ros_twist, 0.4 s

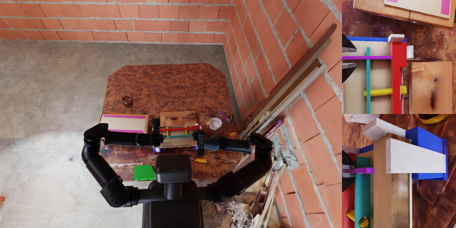R 452 -194 103, 64 1 -77, -1 100 0, 6. L 390 86 131, 34 1 -94, 2 -100 0, 17. Camera -90 4 1328, 49 -1 -87, -4 -100 -1

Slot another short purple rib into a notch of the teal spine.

right_twist: {linear: {x: 0.000, y: 0.000, z: -0.015}, angular: {x: 0.00, y: 0.00, z: 0.00}}
right_gripper: {position: 0.000}
left_twist: {linear: {x: 0.000, y: 0.000, z: 0.000}, angular: {x: 0.00, y: 0.00, z: 0.00}}
left_gripper: {position: 0.018}
